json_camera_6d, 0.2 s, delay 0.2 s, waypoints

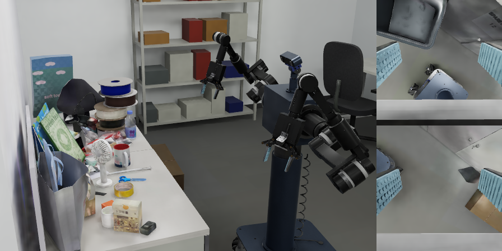R 120 -175 2541, -28 92 26, -78 -38 49, 84. L 336 158 1636, -27 93 26, -78 -37 51, 84. Base. Head 0 26. Camera 911, 0 -94 -34
{"right": {"position": [0.120, -0.175, 2.541], "rotation": [-0.554, 0.066, -0.830, -0.784, -0.378, 0.493], "gripper": 0.084}, "left": {"position": [0.336, 0.158, 1.636], "rotation": [-0.568, 0.064, -0.820, -0.778, -0.367, 0.510], "gripper": 0.084}, "base": [0.000, 0.000, 0.000], "head": [0.000, 0.459]}

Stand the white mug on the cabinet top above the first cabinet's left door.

{"right": {"position": [0.120, -0.175, 2.542], "rotation": [-0.553, 0.067, -0.830, -0.784, -0.378, 0.492], "gripper": 0.084}, "left": {"position": [0.336, 0.157, 1.636], "rotation": [-0.569, 0.063, -0.820, -0.777, -0.369, 0.510], "gripper": 0.084}, "base": [0.030, -0.007, -0.042], "head": [0.000, 0.459]}
